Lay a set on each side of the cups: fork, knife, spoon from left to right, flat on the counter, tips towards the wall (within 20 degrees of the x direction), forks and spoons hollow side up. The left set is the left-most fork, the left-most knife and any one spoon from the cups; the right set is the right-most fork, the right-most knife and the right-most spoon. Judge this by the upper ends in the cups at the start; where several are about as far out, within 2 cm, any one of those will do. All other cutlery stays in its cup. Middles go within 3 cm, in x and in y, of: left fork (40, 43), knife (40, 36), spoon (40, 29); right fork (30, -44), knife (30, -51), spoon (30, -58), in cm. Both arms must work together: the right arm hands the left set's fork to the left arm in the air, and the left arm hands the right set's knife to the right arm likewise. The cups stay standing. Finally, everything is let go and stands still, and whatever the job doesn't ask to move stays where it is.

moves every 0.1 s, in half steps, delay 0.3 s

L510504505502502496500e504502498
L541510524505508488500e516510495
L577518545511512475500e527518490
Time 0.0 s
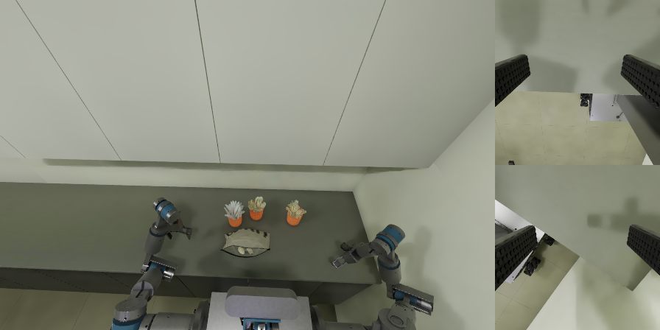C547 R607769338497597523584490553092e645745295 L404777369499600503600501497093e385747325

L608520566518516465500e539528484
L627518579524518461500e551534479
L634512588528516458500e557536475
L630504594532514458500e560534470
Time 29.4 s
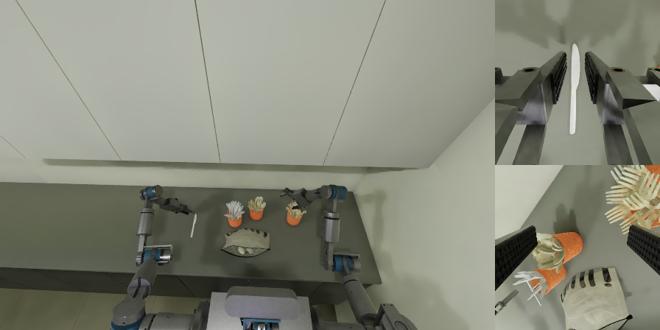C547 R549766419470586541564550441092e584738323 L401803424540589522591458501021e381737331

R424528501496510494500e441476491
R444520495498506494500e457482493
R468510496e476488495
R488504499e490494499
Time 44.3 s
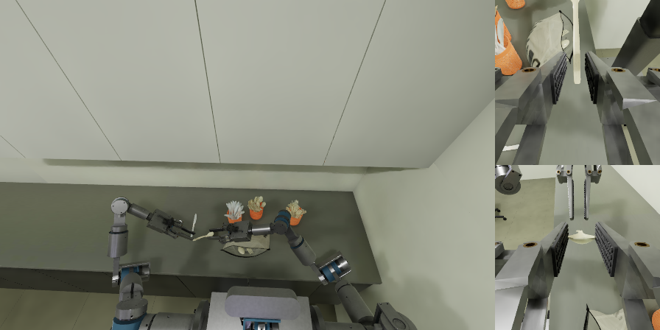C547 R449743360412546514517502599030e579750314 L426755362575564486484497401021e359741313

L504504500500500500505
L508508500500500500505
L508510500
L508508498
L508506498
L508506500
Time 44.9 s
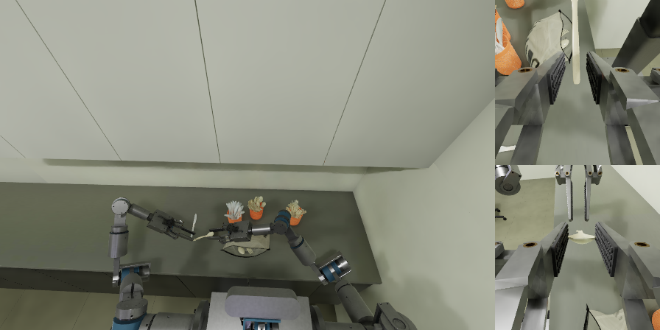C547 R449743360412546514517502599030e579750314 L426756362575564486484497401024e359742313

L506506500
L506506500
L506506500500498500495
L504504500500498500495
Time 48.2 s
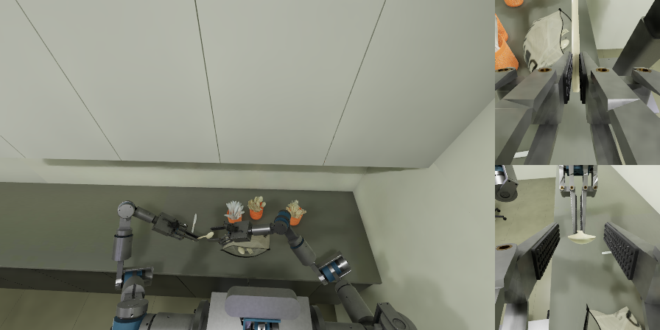C547 R449743359412546514517502599051e579750314 L430760361576564487485497401007e361745311

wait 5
R524486497e514500503
R572462490e543500509
R581462489e551500509
R540484496e524500505
R510498499
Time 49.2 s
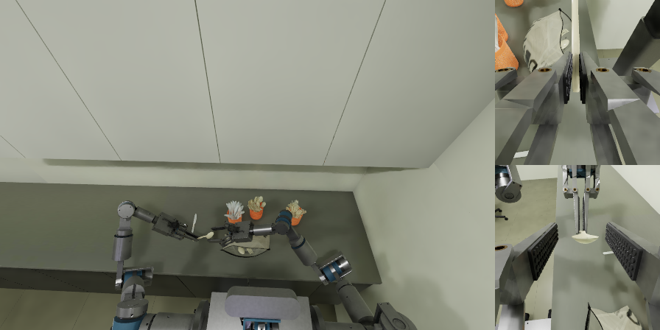C547 R453740358412546513516502599053e581750314 L430760361576564487485497401007e361745311

hold
hold
hold
L500504502498498500494e502500502
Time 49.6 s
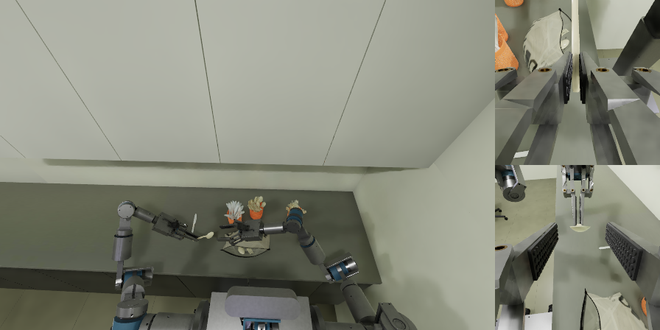C547 R461737358412546514517502598053e587750315 L430760361576564487485497401007e362745311

L501516510492492504494e508504504
L503534520487486511494e514506507
L504550526481478515494e521510509
L502562532475470520494e529514508
L502572538473464524494e535516512
L502580540471460526494e541518512
L499584542472456530494e545518513
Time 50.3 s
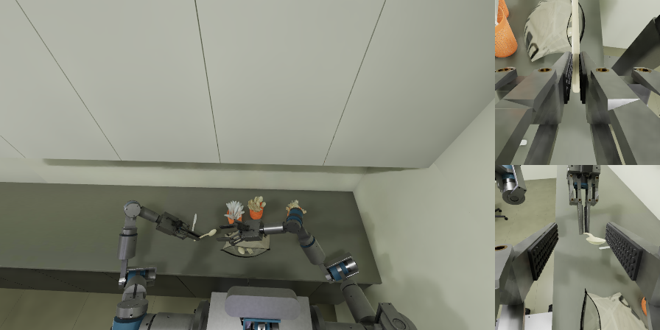C547 R461737358412546514517502598053e587750315 L431768366571570489500484401007e365747312

L497586542472452532494e549518513
L495584542474448534494e551518513
L491576545478446533494e553516511
L491570545484446533494e557516511
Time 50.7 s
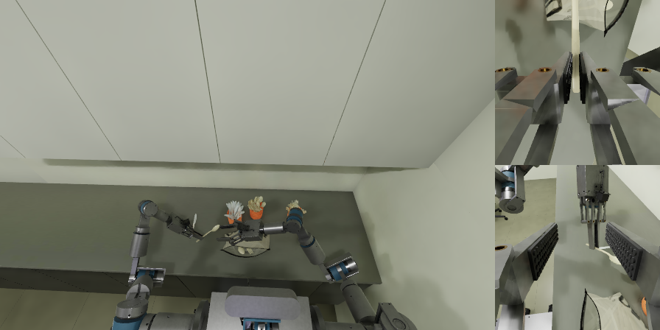C547 R461737358412546514517502598053e587750315 L430786374558581493536467413007e374751315

L489560543488446533494e557514509
L488548541492446533494e555512509
L488536541498448530494e555510507
L488526541502452526494e552508505
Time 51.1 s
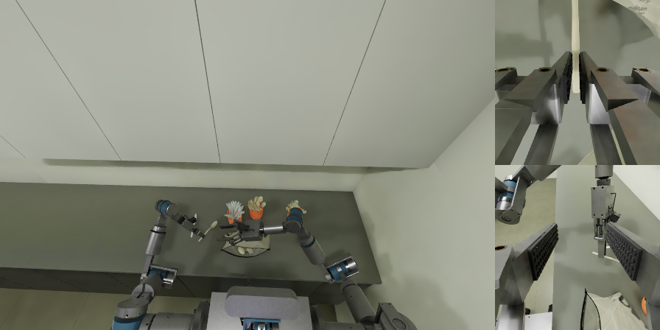C547 R461737358412546514517502598053e587750315 L428801384537593500576469442007e385754317

L490516539505456524494e548504505
L492506535507460520494e542504503
L494500530507466516494e536502504
L496496526507472514494e530500502
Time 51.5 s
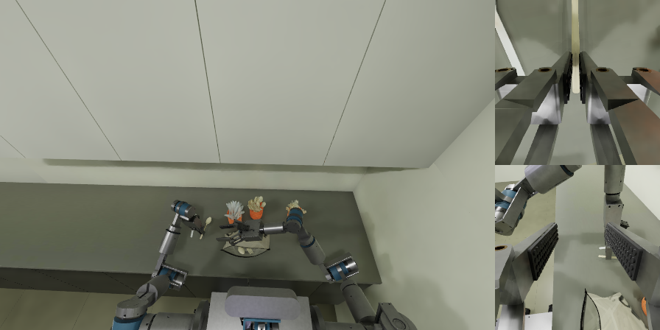C547 R461737358412546514517502598053e587750315 L425809392515599508597487477007e396756319

L499494518507482510494e522502501
L501496510504490504494e512502497
L500500504e504502498
hold
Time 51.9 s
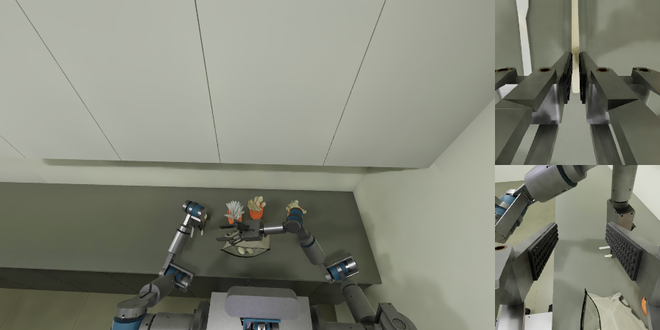C547 R461737358412546514517502598053e587750315 L424809398501599515600499501007e403756320

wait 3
L500512500
L500524500
L500526500502500502494
L500524500
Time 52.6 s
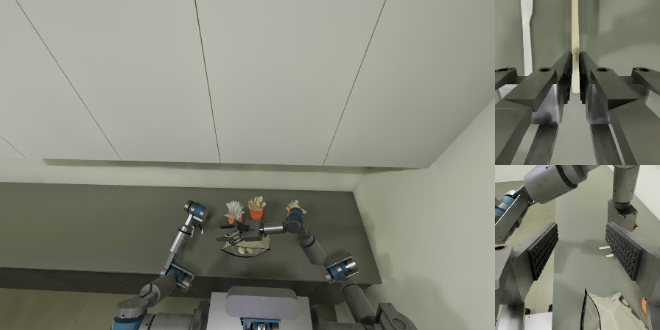C547 R461737358412546514517502598053e587750315 L424809399499599517600500504007e405756320

L500522498
L500512498500500500520
L498504500500500500520
L500500500500500500516
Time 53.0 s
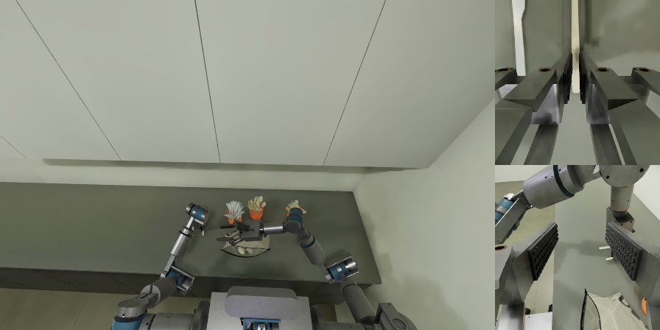C547 R461737358412546514517502598053e587750315 L424814399499598518600501504007e404758317

hold
hold
hold
hold
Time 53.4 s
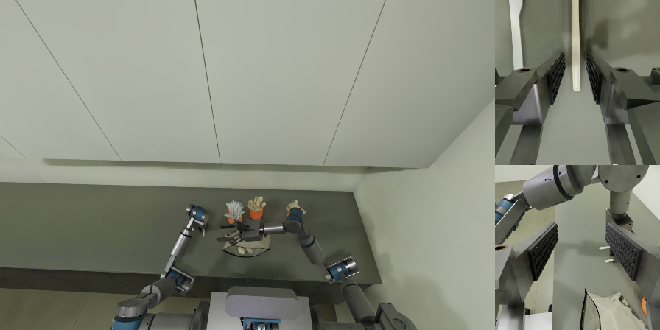C547 R461737358412546514517502598053e587750315 L424815399499598518600501504024e404758317

L500488500
L500476500
L500472502
L500472502
L500470500
L500470500
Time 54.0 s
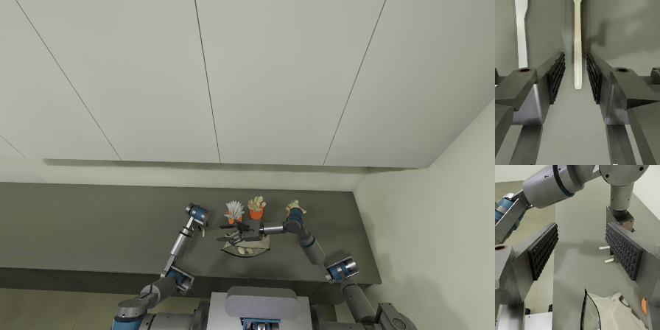C547 R461737358412546514517502598053e587750315 L424812399498598518600501504024e404758318

L500472500
L500472500
L502482500
L500496502
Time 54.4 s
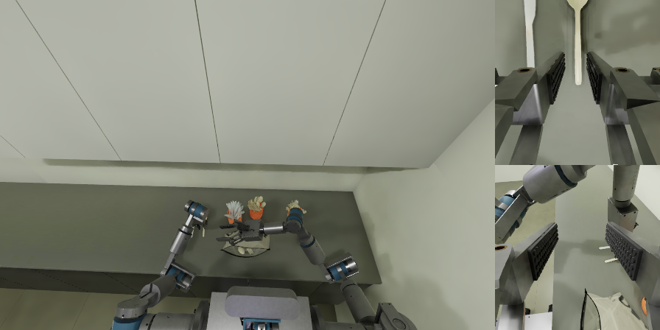C547 R461737358412546514517502598053e587750315 L424806399498598518600501504024e405756320

L500500500
hold
hold
R499492510500502504500e496506494
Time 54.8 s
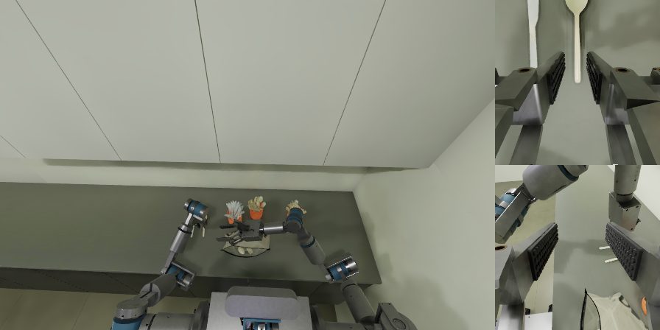C547 R461737358412546514517502598053e586751314 L424803399498598518600501504024e405755321

R496474538499510516500e486522475
R501458578496524532500e475544447
R525460619492538541500e465558422
R565484656489550543500e454562401
R613530680484560541500e451558385
R661594677480568531500e450550375
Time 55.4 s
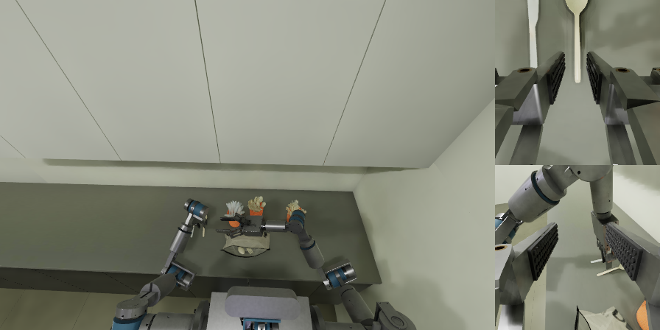C547 R462730370408531525528507596053e583756307 L424803399498598518600501504024e405755321

R695656649475572520500e452538373
R709698606474568508500e459526380
R696706556474558500500e466514398
R655676517478544495500e473506421
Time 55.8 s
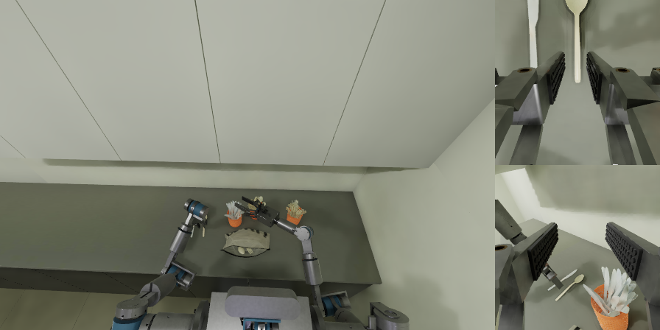C547 R489741406423514563564528572053e573767284 L424803399498598518600501504024e405755321

R594612496486526495500e483502453
R536544494494510498500e495500482
R506508500
hold
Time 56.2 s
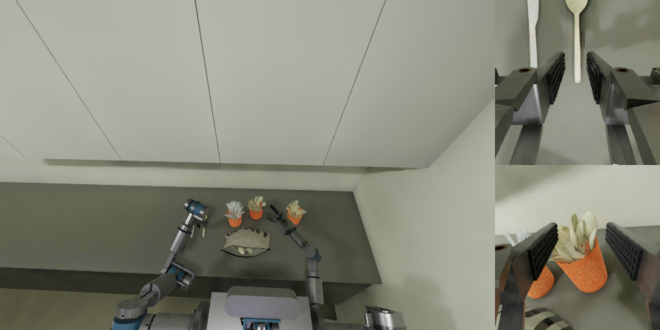C547 R526779417452526584585537537053e567770265 L424803399498598518600501504024e405755321

hold
hold
R496502504500500500494
R492502508498500500494
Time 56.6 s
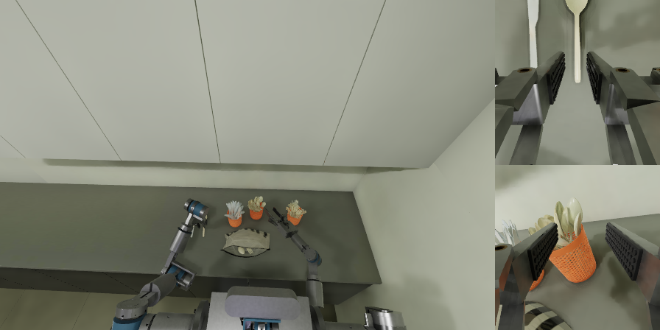C547 R529783416455528585587536534053e566770263 L424803399498598518600501504024e405755321

R492500508498500500489e529508512
R494500508500500500489e539512512
R497504510502500496489
R497502510500500498489
R494500506498500500489
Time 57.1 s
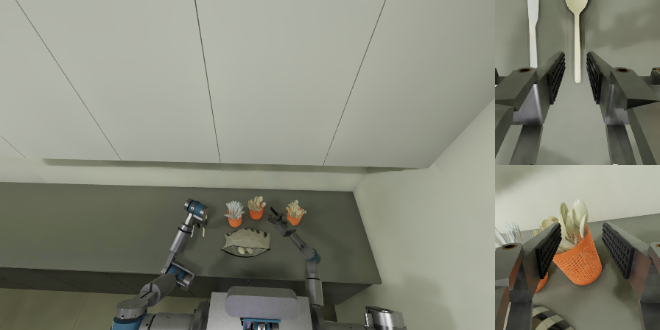C547 R527783418454528584586538534044e568771264 L424803399498598518600501504024e405755321

R496502504500500500489e525506509
R496502504500500500493e533510508
R498502506
R496500506
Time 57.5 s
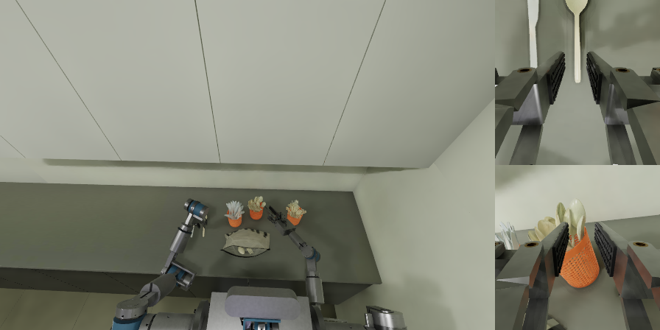C547 R526783419455529584587537534027e570771266 L424803399498598518600501504024e405755321

R496502504
R496502504e518504507
Re522504507
R500500502
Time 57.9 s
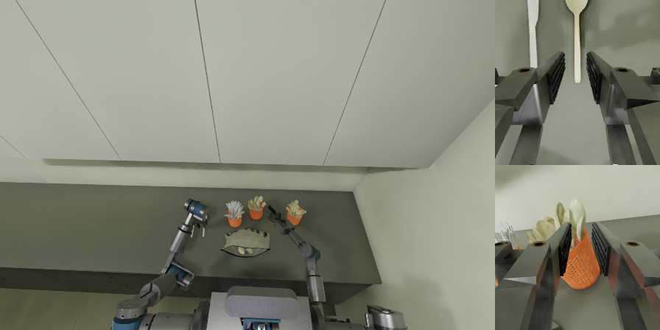C547 R526784421455529584587537534023e574772268 L424803399498598518600501504024e405755321

R498500504
R498502504500500498500
R498502504
R496502502e515502509
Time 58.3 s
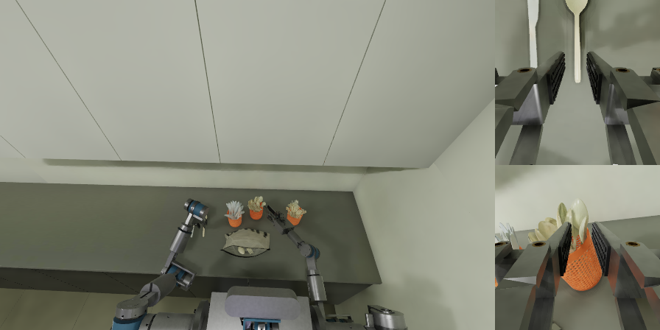C547 R524783421455529584587537534023e576772269 L424803399498598518600501504024e405755321

R496500504e519502509
R500500504
R498500504
hold
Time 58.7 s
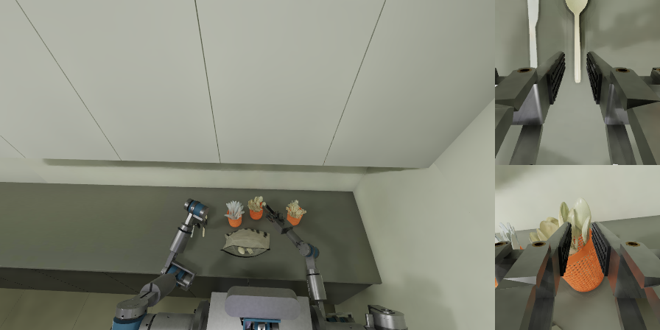C547 R523783422455529584587537534023e577772270 L424803399498598518600501504024e405755321

hold
hold
hold
R496508508498500498500
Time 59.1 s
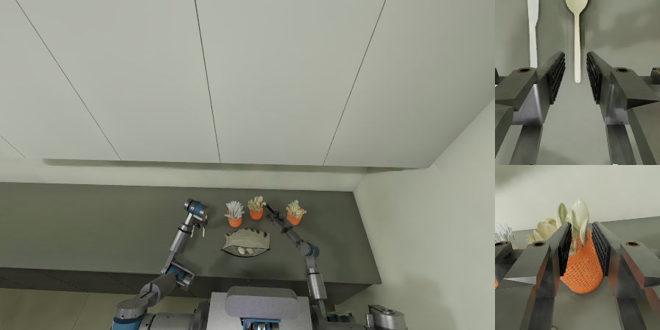C547 R523784423455529584587536534023e577772271 L424803399498598518600501504024e405755321

R493514518
R491508521
R493506518
R491506517
R491504517
R494500508500500500494e511500511
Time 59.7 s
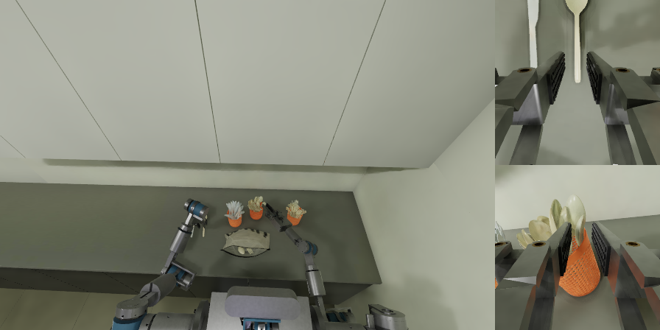C547 R523786426456531584587535533023e577772274 L424803399498598518600501504024e405755321

R500500502500500500494e512502505
R502500502500500498489
R500500500500500500490
R500500500500500500492
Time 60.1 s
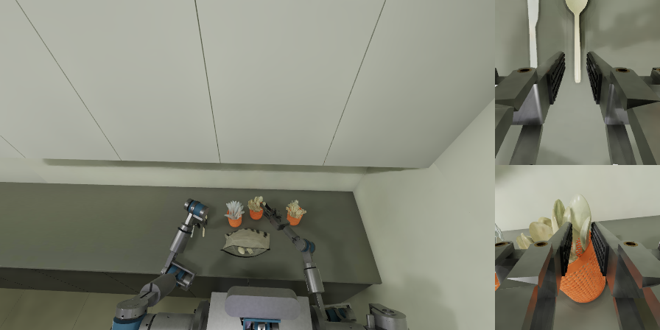C547 R520787428455531584587536534019e577771276 L424803399498598518600501504024e405755321

R500500500500500500494
R500500500500500500495
R500500500500500500495
R504488498500500500504
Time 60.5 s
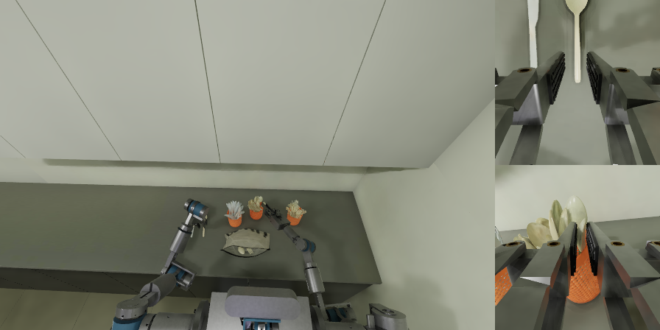C547 R521787428455531584587536533010e578771277 L424803399498598518600501504024e405755321

R510478495
R512476495
R510476495
R506484496
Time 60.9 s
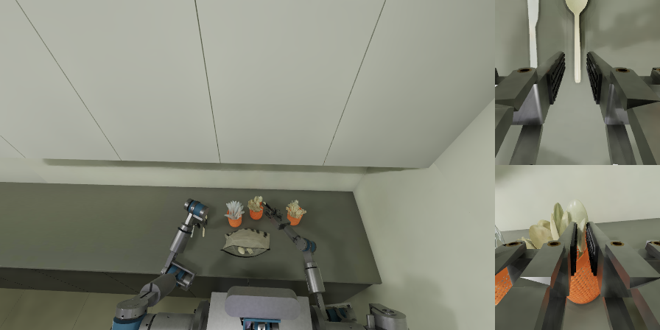C547 R521785428455531584587535534010e578771277 L424803399498598518600501504024e405755321

R508484496e514502501
R510478495e516502503
R512476495
R510476493
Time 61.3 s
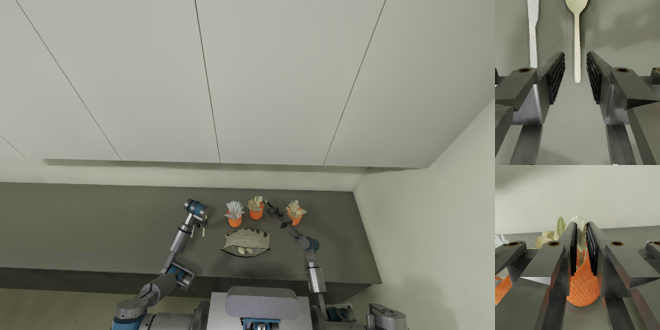C547 R523780427455530584587536533010e578771277 L424803399498598518600501504024e405755321

R508484498
R508484498
R510478495
R510476493
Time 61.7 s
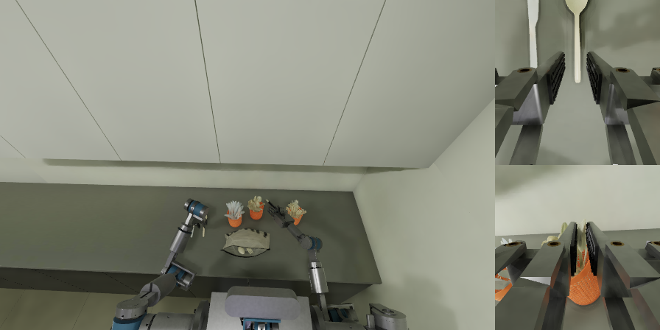C547 R525775426455531584587536534010e579771277 L424803399498598518600501504024e405755321

R510474493
R506484498e514502505
R508484498e516502505
R510478495
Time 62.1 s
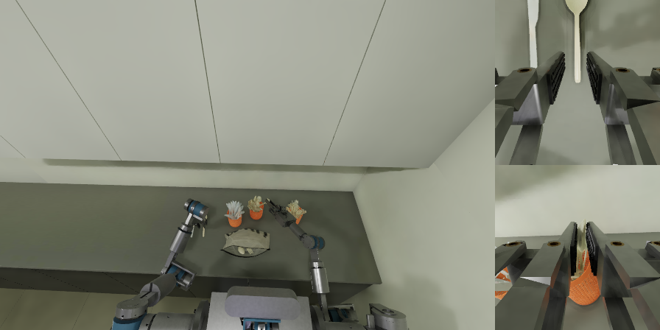C547 R526771425455531584587536534010e580771277 L424803399498598518600501504024e405755321

R510474495
R512474495
R508484498
R508484498
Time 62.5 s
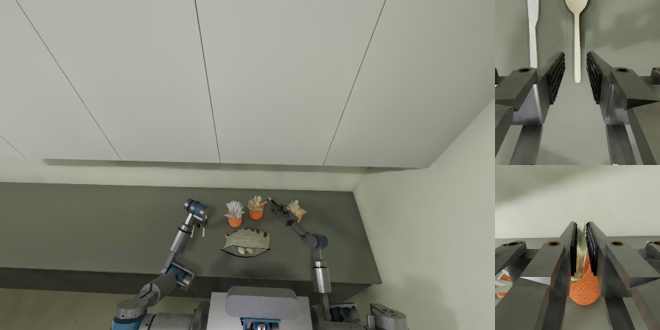C547 R528767424455531584587536534010e581771278 L424803399498598518600501504024e405755321

R510478497
R510476497
R510474497
R510474497
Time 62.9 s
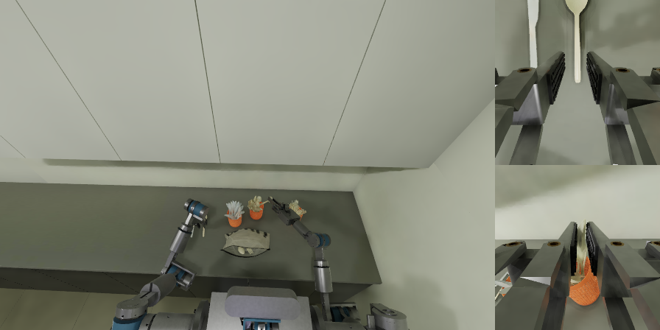C547 R530762423455531584587536534010e582771279 L424803399498598518600501504024e405755321

R510472497
R510472495
R508480498
R508480498
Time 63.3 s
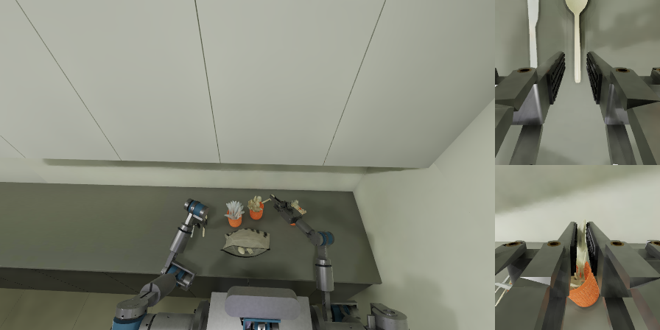C547 R532757423455531584587536534010e582770281 L424803399498598518600501504024e405755321

R510476497
R512472497
R510472497
R510474497
